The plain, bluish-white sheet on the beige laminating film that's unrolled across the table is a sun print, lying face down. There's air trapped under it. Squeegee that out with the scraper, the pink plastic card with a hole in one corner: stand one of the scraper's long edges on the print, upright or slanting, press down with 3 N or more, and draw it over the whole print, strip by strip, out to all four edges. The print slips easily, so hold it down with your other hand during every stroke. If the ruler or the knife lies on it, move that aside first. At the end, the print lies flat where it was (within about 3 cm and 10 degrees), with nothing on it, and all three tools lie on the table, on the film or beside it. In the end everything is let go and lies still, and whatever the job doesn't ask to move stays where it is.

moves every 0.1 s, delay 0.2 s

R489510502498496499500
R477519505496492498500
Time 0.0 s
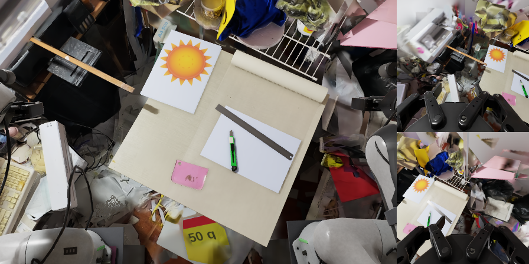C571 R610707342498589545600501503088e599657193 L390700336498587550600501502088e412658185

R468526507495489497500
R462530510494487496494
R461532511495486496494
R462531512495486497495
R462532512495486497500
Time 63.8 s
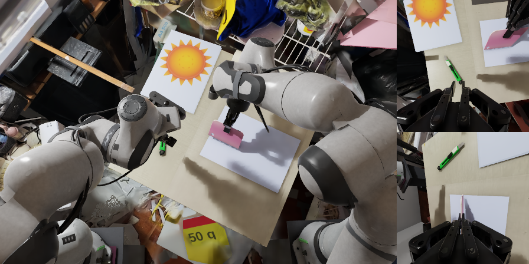C571 R523784347479589459540547579003e569645291 L473775336512598514582498443021e423631256

R493500499496500502498 L535500486510503493490
R496502500 L543501483511503491490
R499502501 L536503483508502492500
R500502501 L539505484507502491489
L542505486507502489489
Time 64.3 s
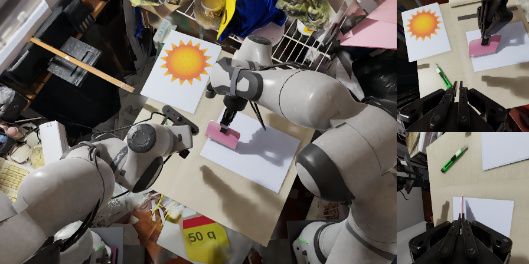C571 R521783346477586455539551577003e568646292 L485775330519595527578502438010e425632254

L550504486509503488493e531510509
L548502486508503488500e529509506
L556504483509503488500e542514499
L561507481510503488500e554519490
L563510482511503489500e564525482
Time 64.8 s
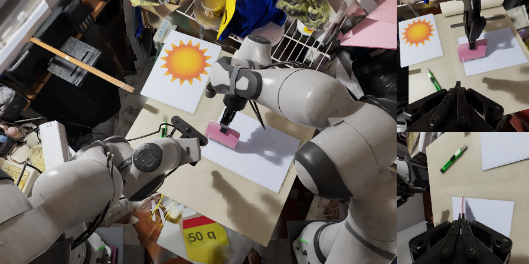C571 R520784346477586455539551577003e568646293 L495776327526591533577501436000e431634255

L549510488509502492500
L548509496507501495500
L552505501505500496500
L561502503503499495500
L553498505503499495500
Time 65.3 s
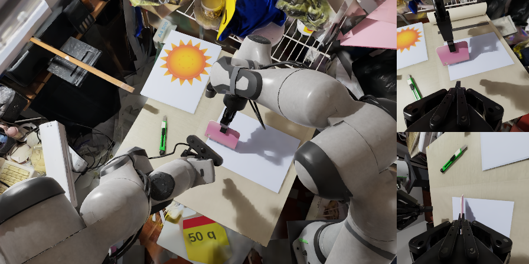C571 R520784346477586455539551577003e568646293 L508782319533586538574502433000e446640251

L553502505502499496500
L553507505501499496500
L558510503501498496500
L550507505501498497500
L546513506501498497500
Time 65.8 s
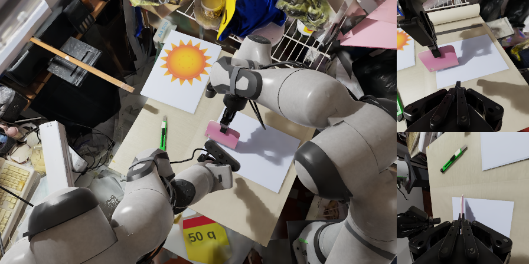C571 R520784346477586455539551577003e568646293 L522786317534585539574501433000e456646248

L542516506501499497500
L539518507501499496500
L537516508501499496500
R501500498 L536510508501499495500
L533505507501499494500
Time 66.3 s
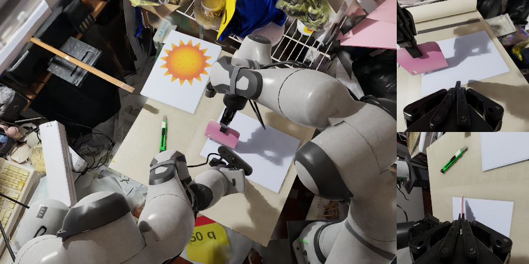C571 R520783347477586455539551577003e568646293 L529795317533586539574503433000e465653247

L530501507501499494500
L527498506501499493500
L524499505501500494500
L523501504501500495500
L522504504501500495500
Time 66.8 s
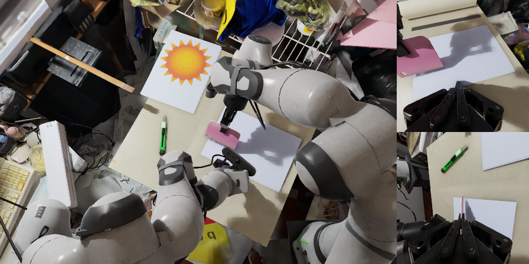C571 R521783346477586455539551577003e568646292 L532800318533586540575503433000e470659248

L521507504500500496500
L521509503500500496500
L520509503500500496500e513517499
L520509503500500497500e513517497
L520509502
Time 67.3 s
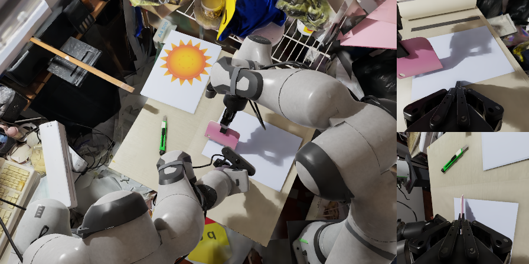C571 R520783346477586455539551577003e568646292 L533800318534585540575501434000e470659249

L519509502
L519509502
L518509501
L518509501
L518509501
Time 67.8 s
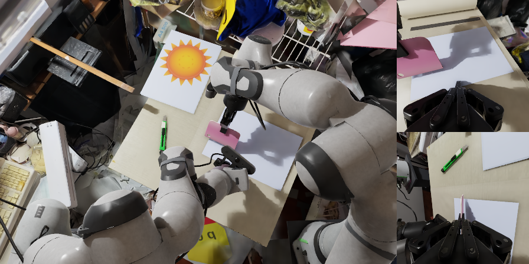C571 R521783346477586455539551577003e568646292 L533800318535585539575500434000e470659249

L518509501
L518509501
L518509501
L518509501
L518509501
L518509501
R503501503 L508499499
R505501505 L499490498
R508501507499499500498 L499480499
R509501508 L501470500
R507501507 L515471508
R505501505 L529472513500499497500
R503501504498497501498 L534474514500499497500
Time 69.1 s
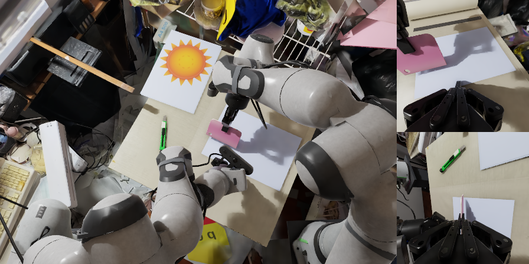C571 R522783347477586455540550577003e569646292 L531799319534585540575502433000e470659248

R503501503498497501498 L532481512500499496500
R503501503498497501498 L527487509500500496500
R502501503498498500498 L522493505499500496500
R501501502 L520498504499500497500
R499502501 L521499504500500496500
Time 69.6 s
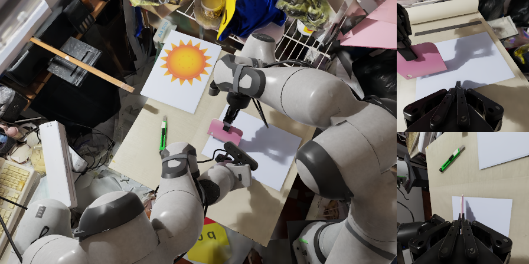C571 R523783348477586455539551577003e569646293 L534797322533585541575502434000e469659249

R498502500 L522499505500500496500
R497501499 L523498505501500495500
R498500499 L523500504500500496500
L522501504500501496500
L521504504500501496500
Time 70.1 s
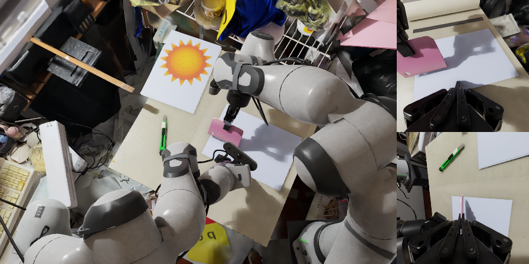C571 R523784349478586453538552577003e568647294 L534800322532585541576502435000e471660250

L521507503501501496500
L520508503501501496500
L520508503501501497500
L519508503
L519508502
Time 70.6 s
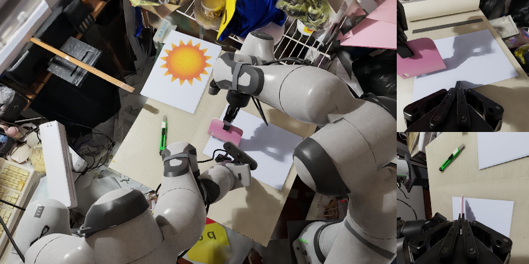C571 R523784349478586453538552577003e568647294 L534800322534585541575501434000e471660250

L519508502
L519508502
L519508502
L519508502
L519508502
L519508502
L518508502
L519508502
L519508502
L519508502
R500500500 L500500500500500500500
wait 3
L500503500
L500506500
L500508500
L500511500
L500511500
L500511500
L500511500
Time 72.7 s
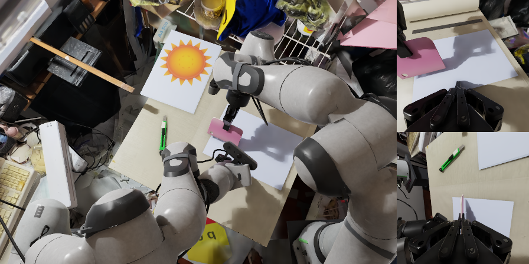C571 R523783349478586454538552577003e568647294 L534800322534585541575501434000e471661250

L500511500
L500511500
L500511500
L500511500
L500511500
L500511500
L500511500
L500511500
L500511500
L500511500
R500507500 L500511500
R501514499 L500511500
R501517501 L500511500
R501519504 L500511500
R501520508 L500511500
R501520512 L500511500
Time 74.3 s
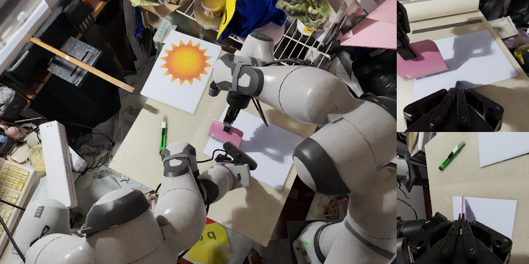C571 R524785347478585452539552576003e568648295 L534800322534585541575501434000e471661250

R502520516 L500511500
R502519520502500503498 L500511500
R504520527502500503498 L500511500
R506521532 L500511500
R510519540502500501498 L500511500
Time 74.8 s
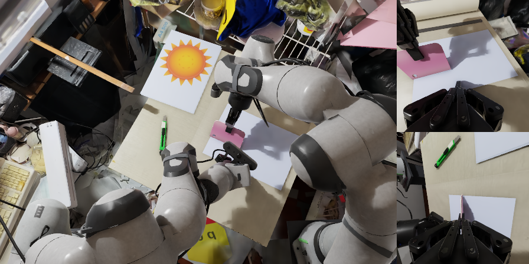C571 R526789349479585453539552576003e567650297 L534800322534585541575501434000e471661250

R513518547 L500511500
R517517551503499500498 L500511500
R521517553504498499497 L500511500
R523517553504498498497 L500511500
R524517553504497498497 L500511500
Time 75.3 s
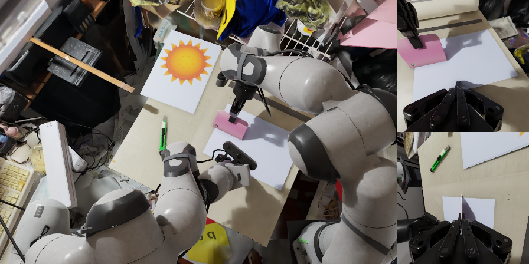C571 R530789361476586454540551576003e568653303 L534800322534585541575501434000e471661250

R525517553503497497497 L500511500
R525517553503497497497 L500511500
R525517553503497497497 L500511500
R525517552504497497497 L500511500
R522517547503496498497 L500511500
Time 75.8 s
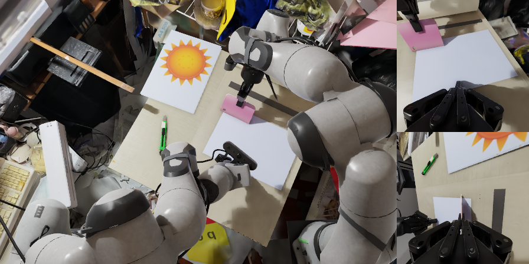C571 R537789376477588457541548577003e570659309 L534800322534585541575501434000e471661250

R520517542502496498497 L500511500
R514494532501496498497 L500511500
R509469523500496499498 L500511500
R504470515500497499498 L500511500
R500477509 L500511500
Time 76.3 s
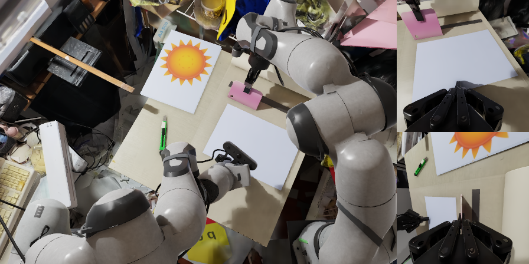C571 R543788387479589459541546579003e572664314 L534800322534585541575501434000e471661250

R500489504 L500511500
R500497501 L500511500
L500511500
L500511500
L500511500
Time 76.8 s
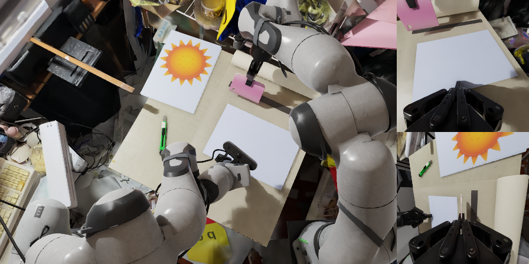C571 R544781390479589459540546580003e573662314 L534800322534585541575501434000e471661250

R500501502 L500511500
R500502503 L500511500
R499503502 L500511500
R499503502 L500511500
R499503501 L500511500
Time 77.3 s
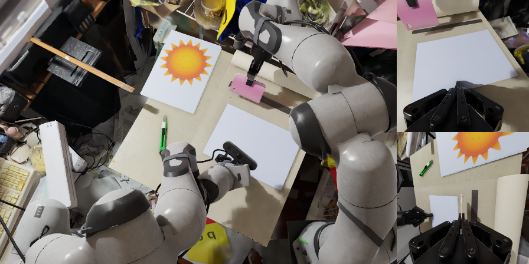C571 R544781390480589459540546579003e572663314 L534800322534585541575501434000e471661250

L500511500
L500511500
L500511500
L500511500
L500511500
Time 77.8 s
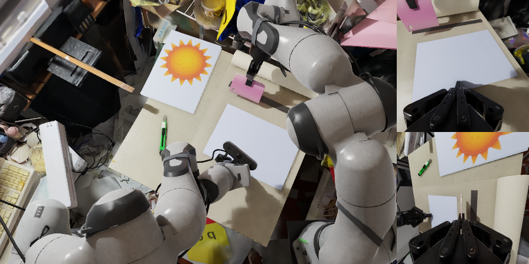C571 R544782391481589459540546580003e572663313 L534800322534585541575501434000e471661250

L500511500
L500511500
R498499484 L500511500
R497498469499500501498 L500511500
R496497458 L500511500
R495495449499500502498 L500511500
R496494446 L500511500
R497494447 L500511500
R497495445502501503498 L500511500
R497496443502501503498 L500511500
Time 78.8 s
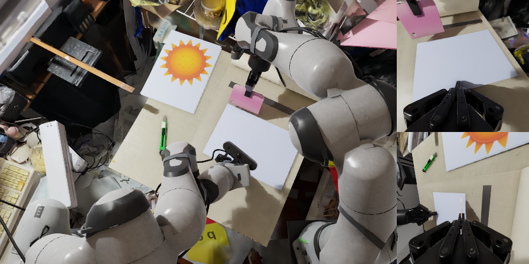C571 R543782377481587455539549578003e572657308 L534800322534585541575501434000e471661250

R497496444502501503498 L500511500
R495498443502501503498 L500511500
R494499443502501503498 L500511500
R494499445502501503498 L500511500
R493505446502501503498 L500511500
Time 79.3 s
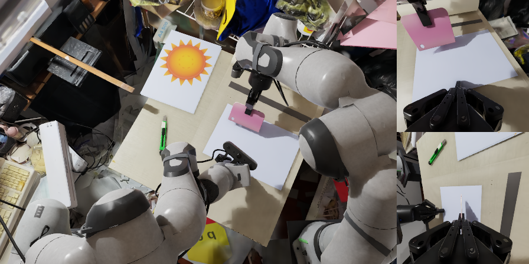C571 R542783359481586453539551577003e573649300 L534800322534585541575501434000e471661250

R493511448502502504498 L500511500
R494514453502502504498 L500511500
R497513467503501503498 L500511500
R499511481503501503498 L500511500
R500509493504500503498 L500511500
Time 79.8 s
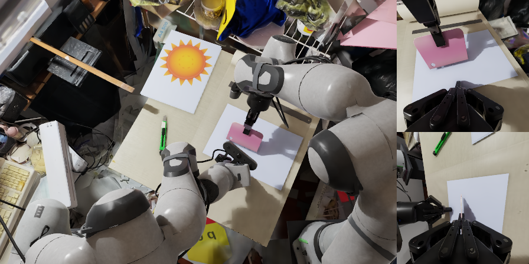C571 R541787343479585451539553575003e575645295 L534800322534585541575501434000e471661250

R500509500504500503498 L500511500
R502511505504500503498 L500511500
R504514509503500503498 L500511500
R508517516503501502498 L500511500
R512519524503501502498 L500511500
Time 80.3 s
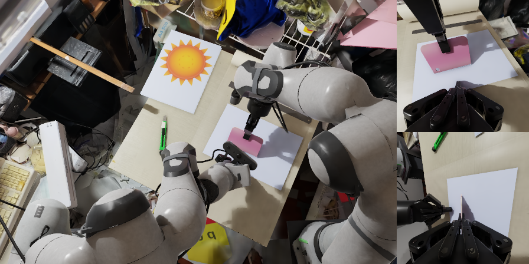C571 R541789342479585451538553575003e575645295 L534800322534585541575501434000e471661250

R517518534504501501497 L500511500
R521517542504500500498 L500511500
R524517547505500499498 L500511500
R527517549505499498497 L500511500
R529517549505498498497 L500511500
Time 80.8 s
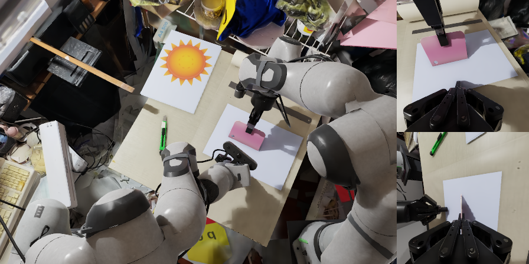C571 R544789351476585453539553575003e575647298 L534800322534585541575501434000e471661250

R529516548505497497497 L500511500
R530517548504497497497 L500511500
R530517548504497497497 L500511500
R529517548504497498497 L500511500
R529517548504497498497 L500511500
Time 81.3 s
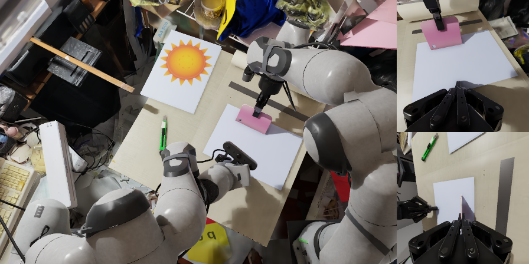C571 R552789366477587456540549577003e576652305 L534800322534585541575501434000e471661250

R527517543504497498497 L500511500
R525517539503497498497 L500511500
R519493528502497498497 L500511500
R513469520502497499497 L500511500
R508469511 L500511500
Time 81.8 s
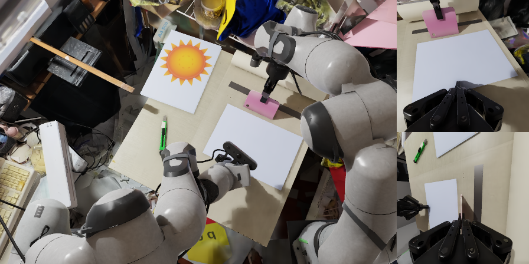C571 R558789378478588458541547578003e577657310 L534800322534585541575501434000e471661250

R503475505 L500511500
R502485500 L500511500
R502493497 L500511500
R502496496 L500511500
R502496496 L500511500
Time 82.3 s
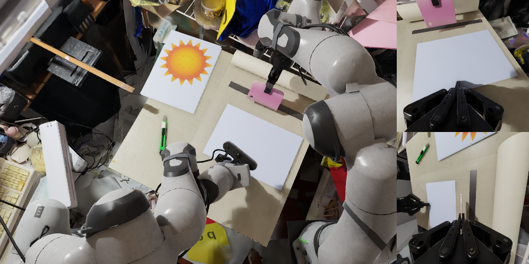C571 R560782383480589459539545580003e578656310 L534800322534585541575501434000e471661250

R501496496 L500511500
R500496497 L500511500
R499497497 L500511500
R498498496 L500511500
R498500496 L500511500
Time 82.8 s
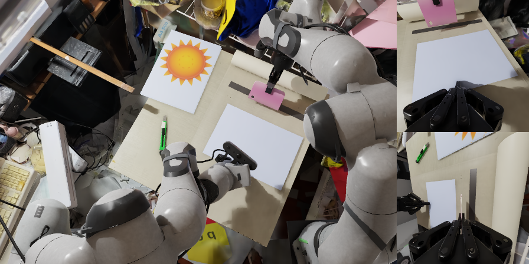C571 R561782383480589459539545580003e578656310 L534800322534585541575501434000e471661250

R499501498 L500511500
L500511500
L500511500
R501501502 L500511500
R500501502 L500511500
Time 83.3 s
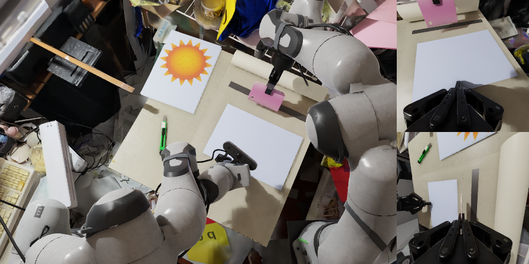C571 R561781382480589459539546580003e579655310 L534800322534585541575501434000e471661250

R500501502 L500511500
R500501502 L500511500
R500501502 L500511500
R500501502 L500511500
L500511500
L500511500
L500511500
L500511500
L500511500
R499500485 L500511500
R498500470499500500498 L500511500
R497498459 L500511500
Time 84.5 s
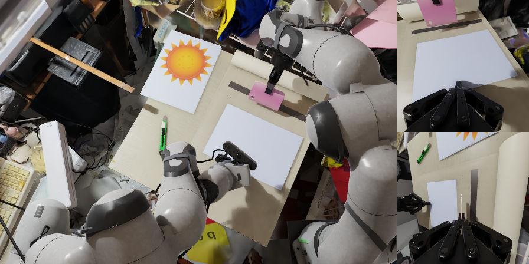C571 R561782382480589459539546580003e579654309 L534800322534585541575501434000e471661250

R495496452498500501498 L500511500
R495494448 L500511500
R495494449 L500511500
R496495448499501501498 L500511500
R496495447 L500511500
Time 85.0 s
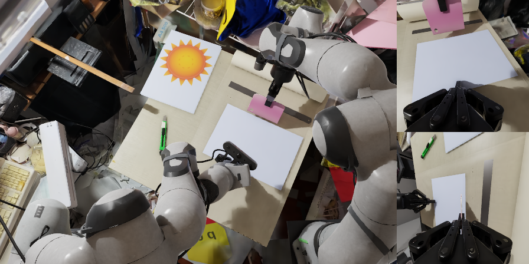C571 R560782367479588457539548579003e581648303 L534800322534585541575501434000e471661250

R496496449 L500511500
R496497449499500501498 L500511500
R495498449 L500511500
R495499452 L500511500
R495505453499501501498 L500511500
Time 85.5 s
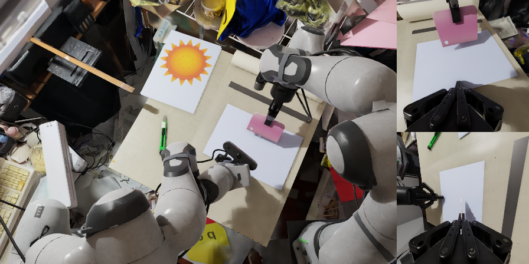C571 R559783351479587455538550578003e583642294 L534800322534585541575501434000e471661250

R495510454 L500511500
R495513459 L500511500
R495512474500502502498 L500511500
R495510488500502503498 L500511500
R496508500501502503498 L500511500
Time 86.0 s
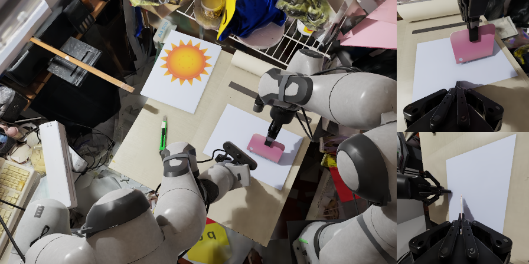C571 R559787333480586453538551577003e585638288 L534800322534585541575501434000e471661250

R498508507501502503498 L500511500
R500511512501501503498 L500511500
R502514515 L500511500
R507516523 L500511500
R510519530 L500511500
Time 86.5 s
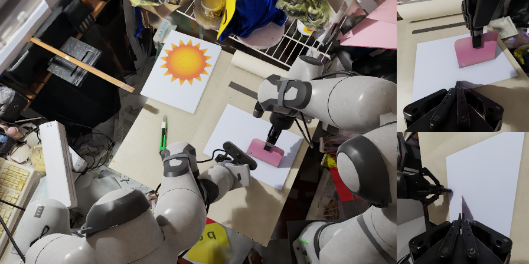C571 R558789332479586454538551577003e585639289 L534800322534585541575501434000e471661250

R516518541 L500511500
R521518549501501500497 L500511500
R525517555 L500511500
R528517557502500498497 L500511500
R530517557502499498497 L500511500
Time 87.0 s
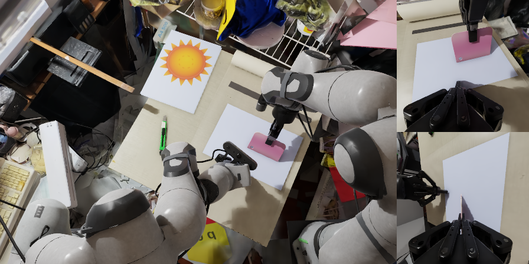C571 R561789340476586455539551577003e584641292 L534800322534585541575501434000e471661250

R530517556502498498497 L500511500
R531517555502498497497 L500511500
R532517554502498497497 L500511500
R532517554502497497497 L500511500
R532517553502497497497 L500511500
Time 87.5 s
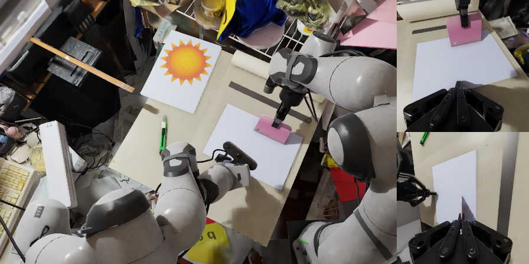C571 R568789356477588458540548578003e585645299 L534800322535585541575501434000e471661250

R529517548501497498497 L500511500
R527518543500498498497 L500511500
R522495532499497498497 L500511500
R516469524498497499497 L500511500
R511470515498497499497 L500511500
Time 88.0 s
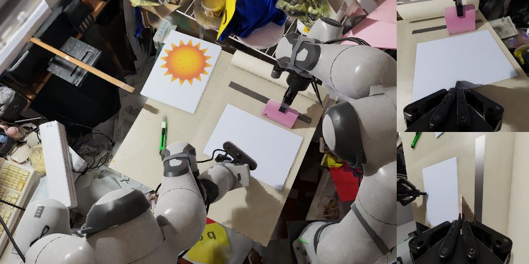C571 R575789370478590461541544580003e585649305 L534800322535585541575501434000e471661250

R506475508 L500511500
R503485503 L500511500
R503492499497500500498 L500511500
R503495499497500500498 L500511500
R503495499497500500498 L500511500
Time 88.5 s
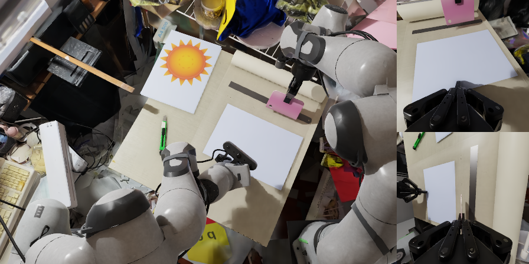C571 R577783374480590461540543581003e586649305 L534800322535585541575501434000e471661250

R502496500 L500511500
R501498502 L500511500
L500511500
R499502501 L500511500
R499503501 L500511500
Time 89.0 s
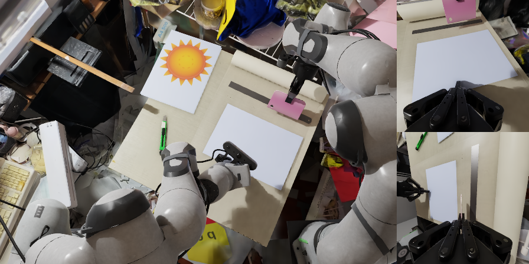C571 R578781374480589459540545580003e586649305 L534800322535585541575501434000e471661250

R499504501 L500511500
R500503501 L500511500
R501502501 L500511500
L500511500
L500511500
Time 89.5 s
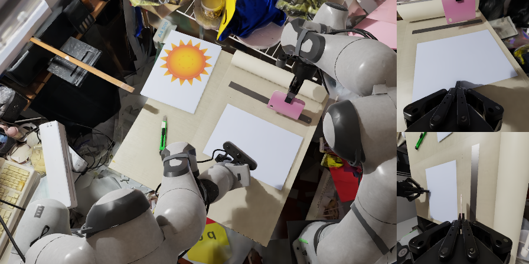C571 R578782374481589459539546580003e585649305 L534800322535585541575501434000e471661250

L500511500
L500511500
L500511500
L500511500
R498499485 L500511500
R496498470499500501498 L500511500
R495498458 L500511500
R494496449499500502498 L500511500
R495494445 L500511500
R496494447 L500511500
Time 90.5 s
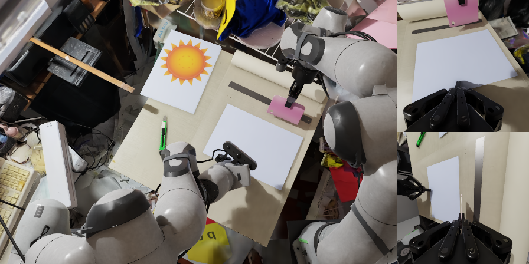C571 R577783366480587455539549578003e586647303 L534800322535585541575501434000e471661250

R496494446502501501498 L500511500
R496495444 L500511500
R497496446502500501498 L500511500
R497498445 L500511500
R497499445502500500498 L500511500
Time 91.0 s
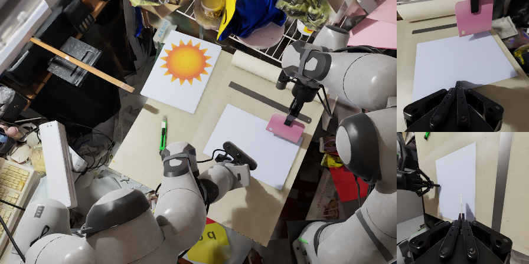C571 R576782349478586453539552577003e588641294 L534800322535585541575501434000e471661250

R496499447 L500511500
R496505448502501500498 L500511500
R496511450 L500511500
R496514455 L500511500
R497513469503501501498 L500511500
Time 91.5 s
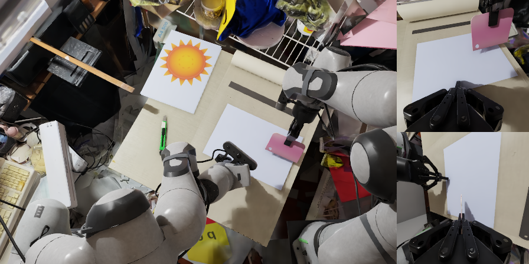C571 R575784333478585451538553576003e590637287 L534800322535585541575501434000e471661250

R496511483503501501498 L500511500
R496510495504500502498 L500511500
R497510502504500502498 L500511500
R500513506504500502498 L500511500
R502515509503500502498 L500511500
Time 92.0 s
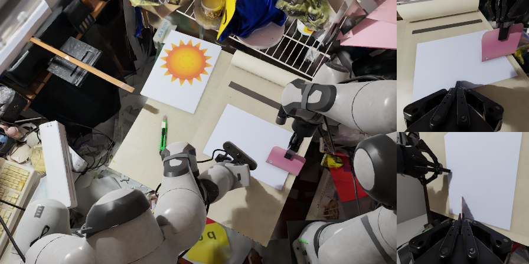C571 R575788325478585451539553575003e591636285 L534800322535585541575501434000e471661250

R506517516503500501498 L500511500
R510519524 L500511500
R516518534503500500497 L500511500
R522517543504501499498 L500511500
R526517550505501498498 L500511500
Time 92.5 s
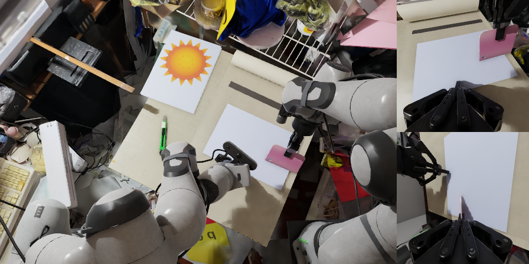C571 R576789328477584452537554576003e590637288 L534800322535585541575501434000e471661250

R529516552505500497497 L500511500
R530516551505499497497 L500511500
R531516550505499497497 L500511500
R532516549504498497497 L500511500
R533516549504498497497 L500511500
